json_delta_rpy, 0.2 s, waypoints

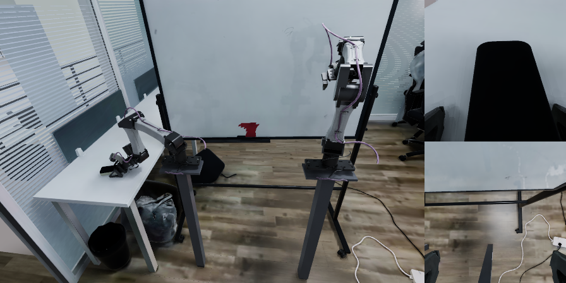R 274 -401 442, 47 -1 -88, -1 -100 0, 90. L 80 847 13, -31 87 -38, 95 32 -2, 88. Camera -855 -7 833, 83 18 -53, 16 -98 -9

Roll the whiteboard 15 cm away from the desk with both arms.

{"right": {"position": {"x": 5.3, "y": -18.9, "z": -22.7}, "rotation": {"roll": -0.4, "pitch": -3.9, "yaw": 0.1}}, "left": {"position": {"x": 7.8, "y": -3.9, "z": 54.2}, "rotation": {"roll": -4.2, "pitch": -1.6, "yaw": -1.0}, "grip": 1.00}}
